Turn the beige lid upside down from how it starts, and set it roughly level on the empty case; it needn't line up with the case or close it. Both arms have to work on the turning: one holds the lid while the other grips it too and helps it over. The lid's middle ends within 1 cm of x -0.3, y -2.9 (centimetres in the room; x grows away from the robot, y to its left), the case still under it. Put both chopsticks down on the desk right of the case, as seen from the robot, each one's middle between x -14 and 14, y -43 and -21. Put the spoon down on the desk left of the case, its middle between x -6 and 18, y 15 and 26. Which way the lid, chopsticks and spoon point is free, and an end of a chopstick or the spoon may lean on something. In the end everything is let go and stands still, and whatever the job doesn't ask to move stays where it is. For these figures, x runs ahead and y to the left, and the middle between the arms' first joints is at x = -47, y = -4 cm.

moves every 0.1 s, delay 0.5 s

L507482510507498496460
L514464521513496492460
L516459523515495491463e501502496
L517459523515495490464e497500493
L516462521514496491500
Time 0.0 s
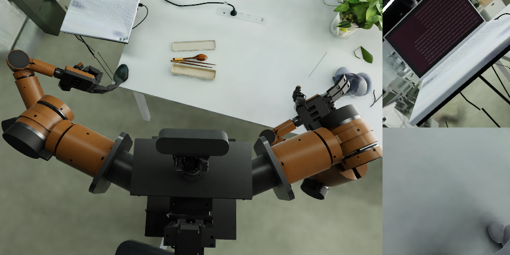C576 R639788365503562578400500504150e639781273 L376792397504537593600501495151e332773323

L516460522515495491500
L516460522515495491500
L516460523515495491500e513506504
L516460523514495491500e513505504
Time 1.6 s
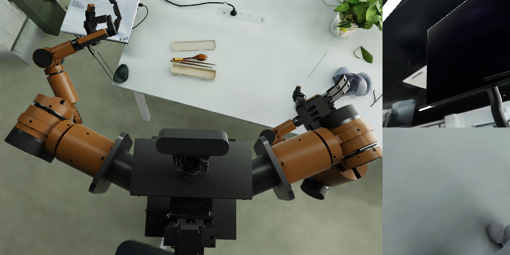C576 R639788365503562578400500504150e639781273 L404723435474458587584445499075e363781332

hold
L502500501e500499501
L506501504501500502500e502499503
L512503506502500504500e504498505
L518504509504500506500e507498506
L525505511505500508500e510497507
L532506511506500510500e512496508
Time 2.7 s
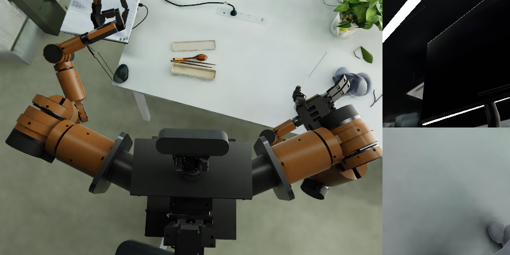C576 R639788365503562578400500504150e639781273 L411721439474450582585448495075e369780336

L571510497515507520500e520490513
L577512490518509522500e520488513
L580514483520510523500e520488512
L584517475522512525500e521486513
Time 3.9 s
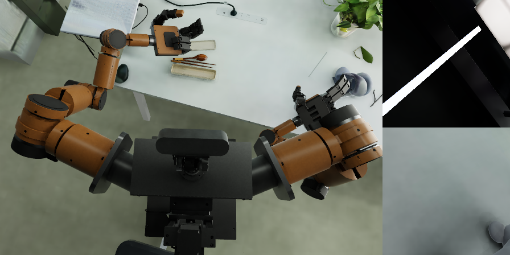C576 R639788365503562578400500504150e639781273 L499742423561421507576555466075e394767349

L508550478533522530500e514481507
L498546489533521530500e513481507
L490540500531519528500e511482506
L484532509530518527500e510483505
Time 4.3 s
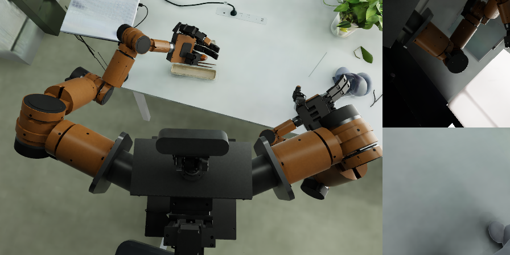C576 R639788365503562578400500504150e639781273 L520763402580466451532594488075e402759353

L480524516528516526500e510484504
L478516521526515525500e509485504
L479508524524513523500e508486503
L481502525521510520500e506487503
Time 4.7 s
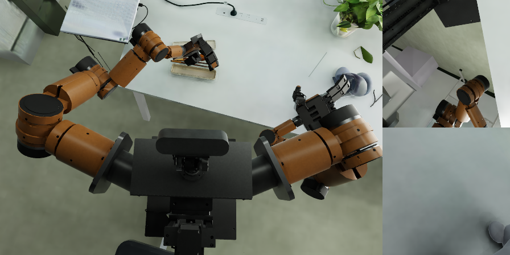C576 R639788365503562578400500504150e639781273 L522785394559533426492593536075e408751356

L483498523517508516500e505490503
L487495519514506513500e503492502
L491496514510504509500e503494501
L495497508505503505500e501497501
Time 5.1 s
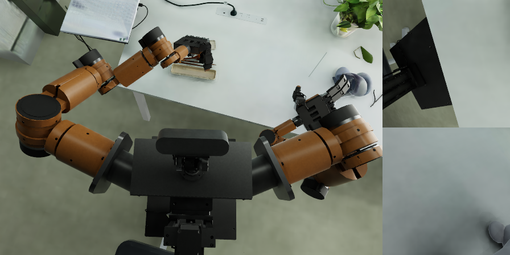C576 R639788365503562578400500504150e639781273 L513795402519579442476561575075e412744358

L498499503e501499500
hold
hold
hold
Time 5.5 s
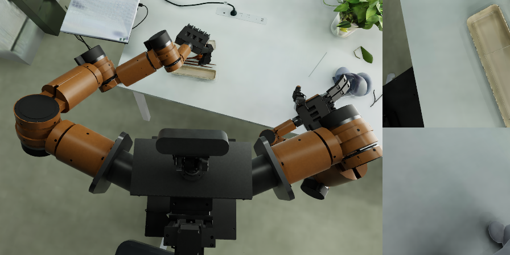C576 R639788365503562578400500504150e639781273 L506795411494593463475534590075e414740358

hold
L500506499
L501512499
L501514499
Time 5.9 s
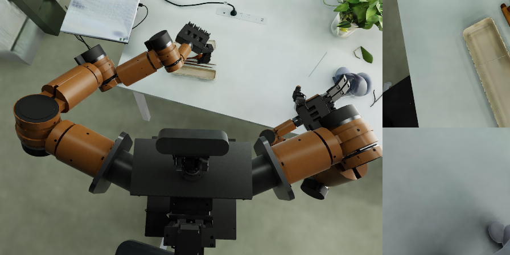C576 R639788365503562578400500504150e639781273 L505794413490594466475531592075e414740359

L500514499
L500514499
L500514499e503509492
L500509499501499500500e503508494
L501508498
L500508499
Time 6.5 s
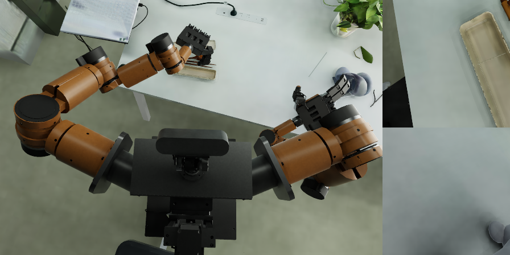C576 R639788365503562578400500504150e639781273 L506798413490594466475531592075e415741358

L500508500
L500507500
L500505500
L500505500
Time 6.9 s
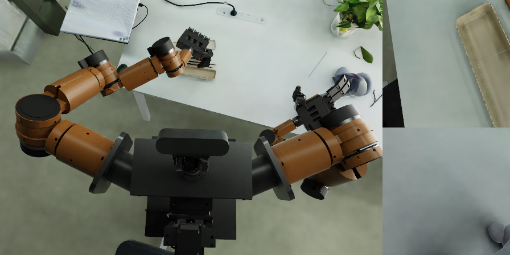C576 R639788365503562578400500504150e639781273 L506803413491594467475530592075e415744355

L497503500
L494501500
L489501502
L486501503
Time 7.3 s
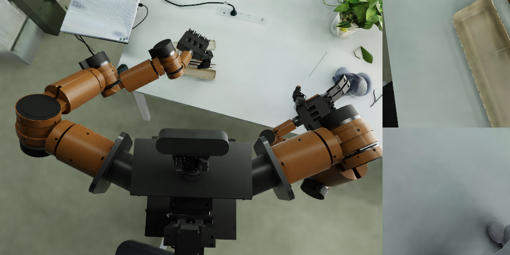C576 R639788365503562578400500504150e639781273 L506806413491594467475530592075e415745354

L486500503
L486500503
L486501503
L486501502
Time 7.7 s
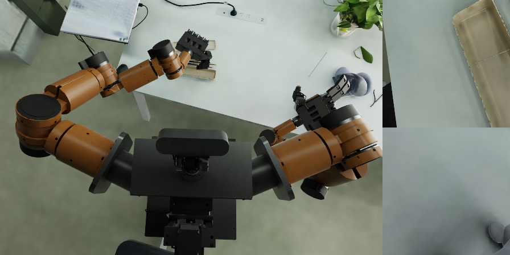C576 R639788365503562578400500504150e639781273 L505807413491594467475530592075e414746355

L486500502
L486500503
L486501503
L486501502
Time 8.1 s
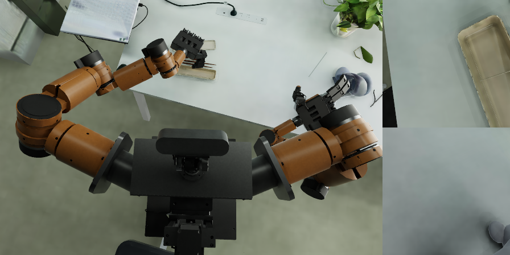C576 R639788365503562578400500504150e639781273 L499807414491594467475530592075e408748357

L492495501
L498490501
L495473502
L490459502
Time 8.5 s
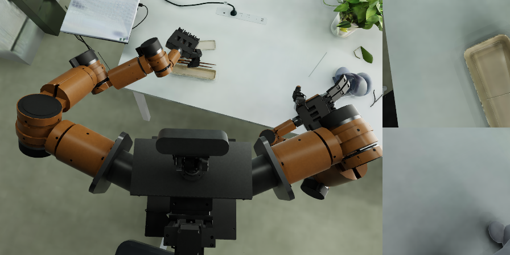C576 R639788365503562578400500504150e639781273 L493807415491594467475530592075e402749360

L494475502
L499494502
hold
hold
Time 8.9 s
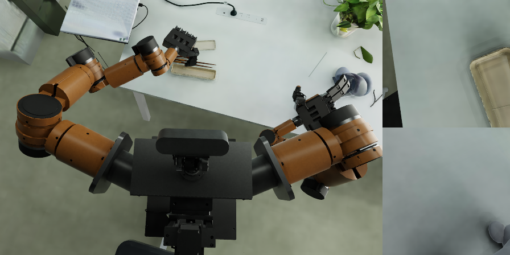C576 R639788365503562578400500504150e639781273 L489804416490594467475530592075e399748362

L497502503501500500500e498500500
L489507511505498500500e491504500
L478512519509496501500e483508499
L470516523512497501500e475510499
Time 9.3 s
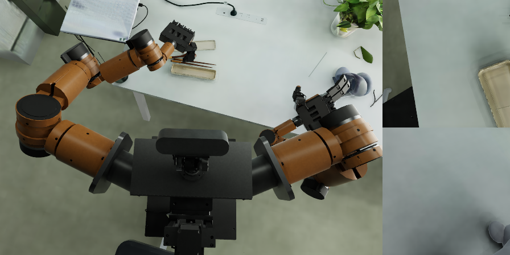C576 R639788365503562578400500504150e639781273 L487795416491594467475530592075e396745365

L466517523515498500500e469511498
L465517519516500500500e465512496
L468516512516504500500e463511495
L473514503514507499500e464508494
L479513495511508499500e467506494
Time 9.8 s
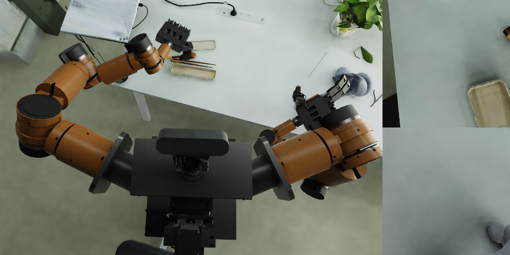C576 R639788365503562578400500504150e639781273 L481799423492597476471521594075e391747365

L484511490508508499500e473504494
L489509489505507500500e479503495
L494506493503504500500e489502497
L498503497e496500499
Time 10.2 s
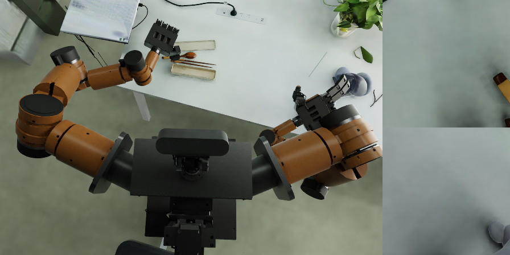C576 R639788365503562578400500504150e639781273 L468805430495600500474499597075e377752364

hold
hold
hold
hold
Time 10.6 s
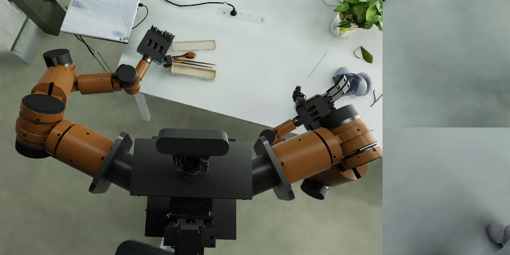C576 R639788365503562578400500504150e639781273 L463808427498599511484488598075e366753362

L500501500500500500460
L500502500500500500460
L500502499
L500502499
L500503500
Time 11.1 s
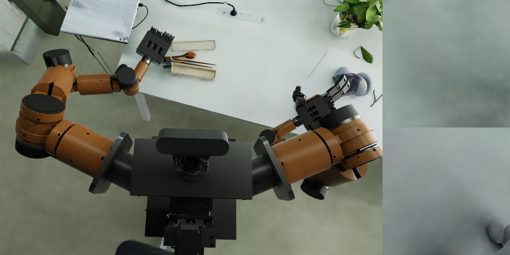C576 R639788365503562578400500504150e639781273 L462809426498599512485488598075e365753362

L500503500
L500502500
L500502500
L500502500
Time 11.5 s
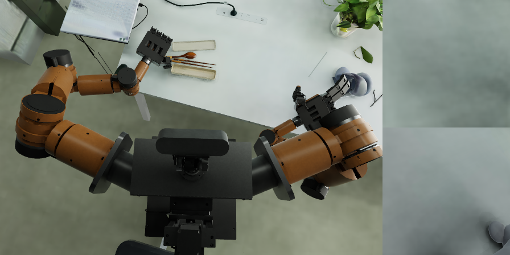C576 R639788365503562578400500504150e639781273 L462810426498599512485488598036e365754361

L500502500
L500502500
L500503500
L500503499
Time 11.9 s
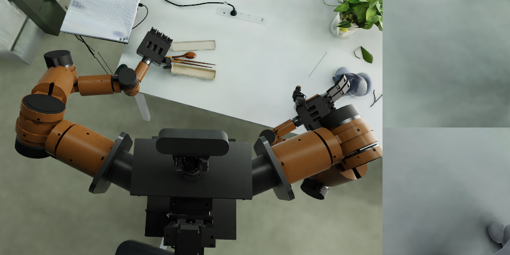C576 R639788365503562578400500504150e639781273 L462810426498599512485488598036e366754361

L500502499e502497503
L500502500e502497503
L500502501
L500503500
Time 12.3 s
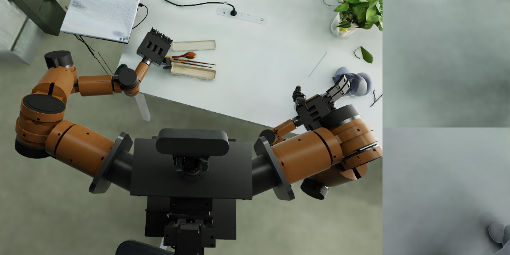C576 R639788365503562578400500504150e639781273 L462811427498599512485488598036e366754361

hold
hold
hold
hold
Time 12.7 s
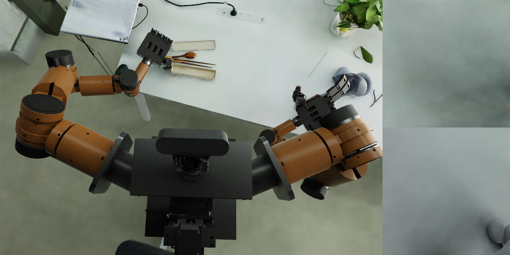C576 R639788365503562578400500504150e639781273 L462812426498599512485488598036e366754361

hold
L500501500500500501465
L500502500500500501465
L500502500
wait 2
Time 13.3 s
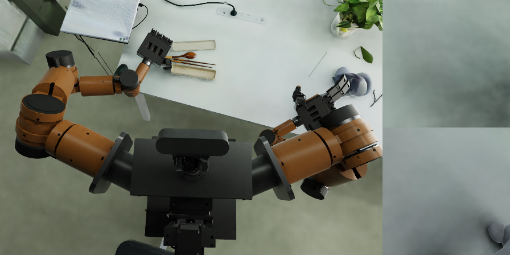C576 R639788365503562578400500504150e639781273 L462813426498599512485488598036e366754361

hold
L500496500
L500491500
L500485500
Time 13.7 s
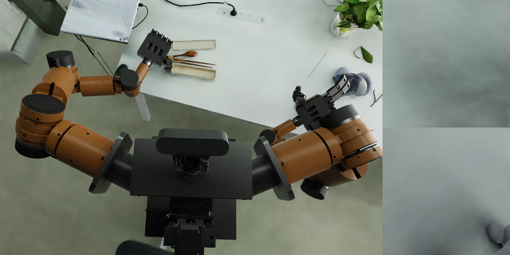C576 R639788365503562578400500504150e639781273 L462814427498599512485488598000e367755361

L500481500
L500473501
L500465501
L500478501
L500494501
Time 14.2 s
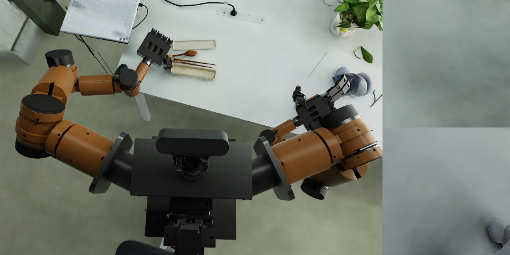C576 R639788365503562578400500504150e639781273 L462811426497599512485488598000e366753362

hold
hold
hold
L500501500500499500500e502502499
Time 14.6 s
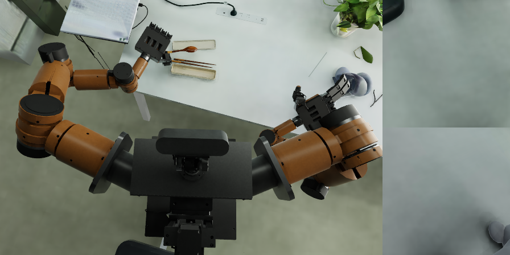C576 R639788365503562578400500504150e639781273 L462801426497599512485488598000e364748365

L498504498501495500500e508511495
L495507493503491501500e515521488
L493509487504487501500e521529481
L488509480504482499500e526535473
L481510472503479498500e528537466
L474511464501476498500e528536460
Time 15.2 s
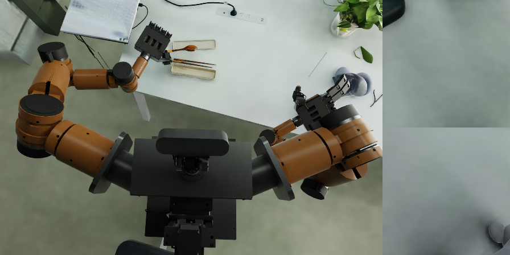C576 R639788365503562578400500504150e639781273 L462799426497599512485487598000e364747366

L470512457499475498500e529533457
L469512451497475498500e527527456
L469512449496476497500e524521458
L472511453496479497500e519515464
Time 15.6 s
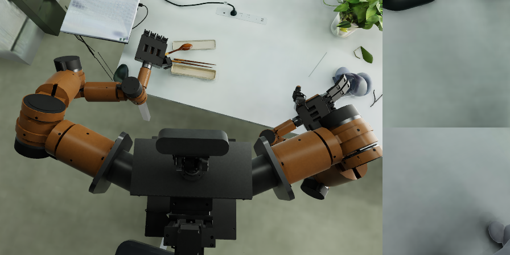C576 R639788365503562578400500504150e639781273 L456802421493598518461481590000e374761355

L479508461496484498500e514510472
L488505476497491499500e509505483
L497502492499497500500e503502494
hold
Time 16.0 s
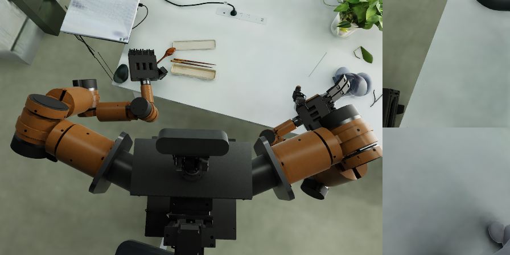C576 R639788365503562578400500504150e639781273 L441807402490599514429483568000e385774338

hold
hold
hold
L500505500e499501499
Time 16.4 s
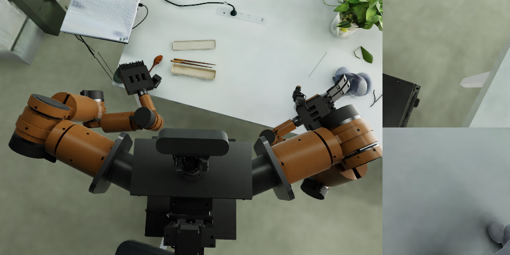C576 R639788365503562578400500504150e639781273 L432809389489599507416487553000e390778327

L500514500e499501497
L500515499e499502496
L500507499e499501498
hold
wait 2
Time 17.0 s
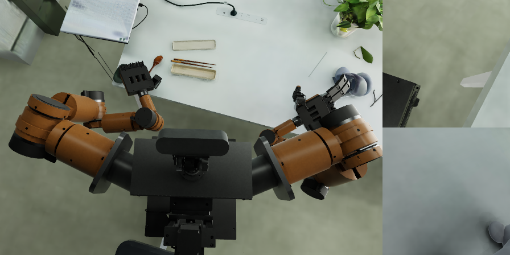C576 R639788365503562578400500504150e639781273 L433811389490599507416488553000e390778326

hold
R499496504498500503460 L499499500500500500540
R497491508496499505460 L499499500499500500540
R496489508497499505465 L500499500499500500540
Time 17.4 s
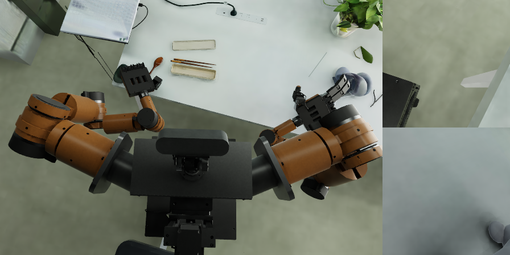C576 R639788365503562578400500504150e639781273 L433814389489599507416487553000e391778325

R497489508497499506465 L500498500500501499540
R497489509496499506500e495501499 L500498500500501499528
R498493506497500504500e495501499 L499499500500500500508
R498494505498500504500 L499498500
R497491508497499505500 L500496500
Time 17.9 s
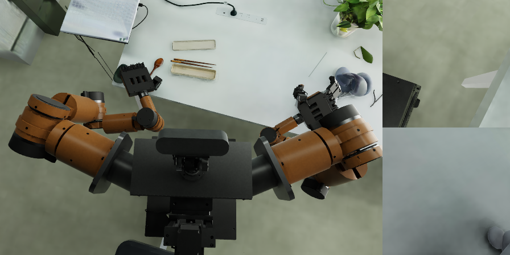C576 R639786367500565576400495504093e639781273 L432814389489599506416488553048e390778326

R497489509496499506500 L500495500
R497489508496499506500 L500495500
R496489508497499506500 L500495500
R498493506498500504500e500502514 L500497501
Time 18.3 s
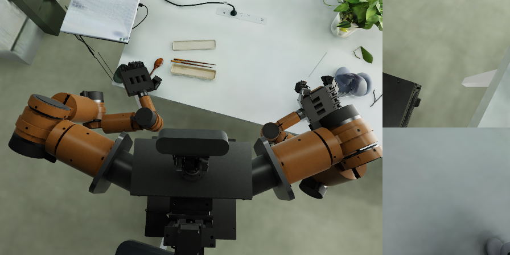C576 R638782370494569572401488503076e638781274 L432813389490599506416489553084e390778326

R496486512495499508500e493505526 L501491501
R492476521491498513500 L501483501
R491472523491498515500 L503480503
R491472523491498515500 L504481505
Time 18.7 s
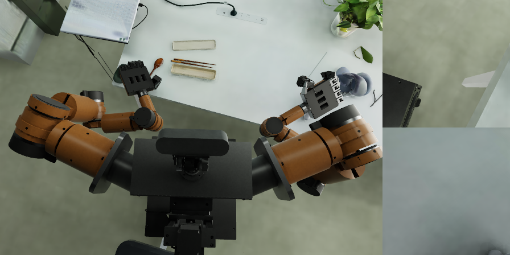C576 R636778374487572568402480503076e636782278 L432811389490599506416488553084e390778327

R491471524491498516500e464490575 L505481506
R491471524492498516500e466479582 L506481506
R494480515497499509500 L504489504
R498492505501501503500 L501497501
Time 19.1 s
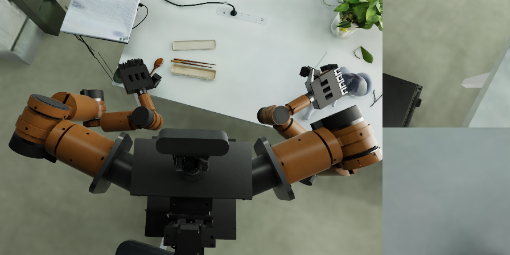C576 R635771380475577559406467504076e629784291 L433806389490599506416488553084e390777328

hold
hold
hold
R497500502500498499500e500500500
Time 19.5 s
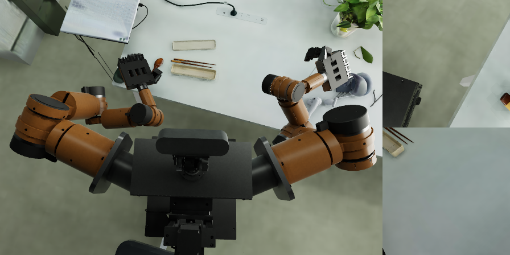C576 R631761389457577547415448507076e616780318 L435798391490599506416488553084e393775331

R489498508499494498500e499499502
R478497516498490496500e497497506
R466495523498485493500e497496508
R456495527498480491500e497495510
R445496530497477490500e496493512
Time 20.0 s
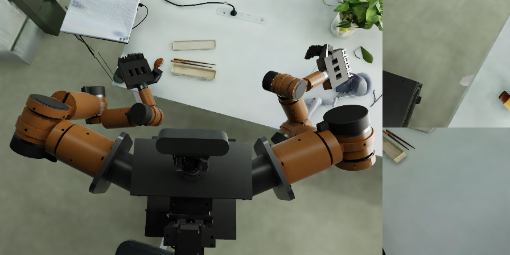C576 R631760389456576548416447508076e615779321 L435798391490599506416488553084e393775331

R436499529497474489500e494492514
R429501526497472488500e494491514
R424505521496471487500e493489516
R420510516495470487500e492488517
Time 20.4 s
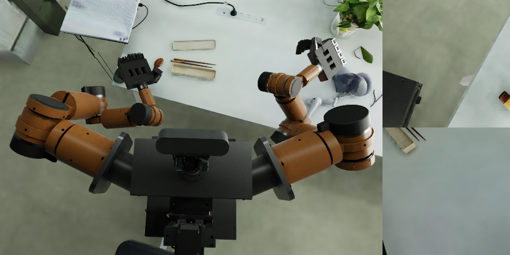C576 R619758398455581536411454492076e614777323 L435798391490599506416488553084e393775331

R419515511495470487500e492487517
R421520504495470488500e492487516
R425525497494471488500e492486516
R432527492493474489500e492485516
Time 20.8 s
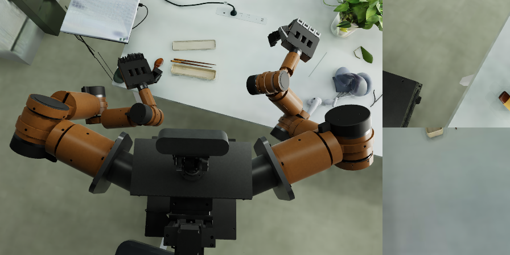C576 R590759411460591513415468457075e612774329 L435798391490599506416488553084e393775331

R438529489493475491500e492485515
R448529487493478492500e494486513
R456529485492480493500e493486512
R463526485493482494500e494487511
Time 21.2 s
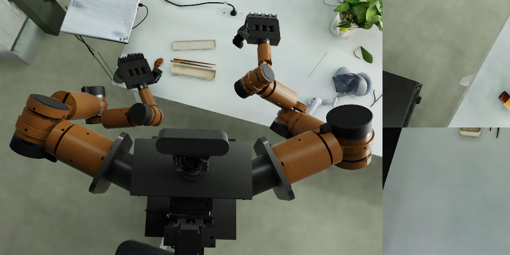C576 R559765416475596491435476428076e609769335 L435798391490599506416488553084e393775331

R470524486493485496500e495488510
R476521488494488497500e496489509
R483516491495491498500e496490507
R488512493496493498500e497492505
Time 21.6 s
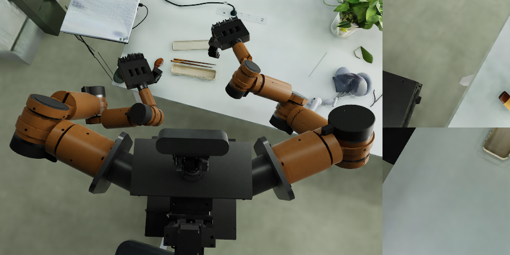C576 R529780411497596472466473410076e606762342 L435798391490599506416488553084e393775331

R492509495497496499500e497494504
R495505497498498500500e498497502
R498501499e499499501
R500500500
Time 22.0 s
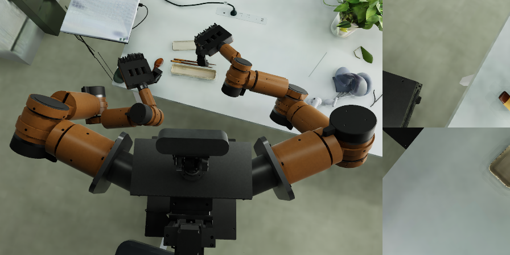C576 R516790406510592463485465408076e604757346 L435798391490599506416488553084e393775331

hold
hold
hold
R499506498
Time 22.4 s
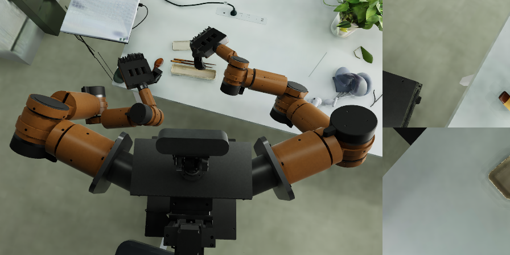C576 R513793404513591460490461408076e603755348 L435798391490599506416488553084e393775331

R499512496
R499513496
R499513496
R499514495
R499514495e504500501
R499511497e504498503
